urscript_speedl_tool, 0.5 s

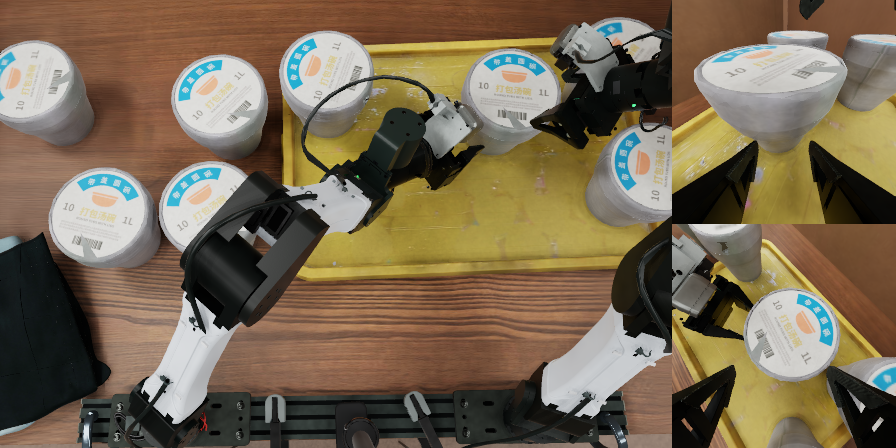R 299 708 405, -50 80 33, 57 2 82, 94. L 196 812 399, 81 34 48, 51 1 -86, 55. Camera 897, -1 95 30, 100 1 0

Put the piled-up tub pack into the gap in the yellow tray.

speedl(in_tool([0.000, -0.001, 0.000, 0.00, 0.00, 0.00]), a=5) # right
rq_move(0) # right
speedl(in_tool([0.000, 0.002, 0.000, -0.01, 0.00, 0.00]), a=5) # left
rq_move(107) # left
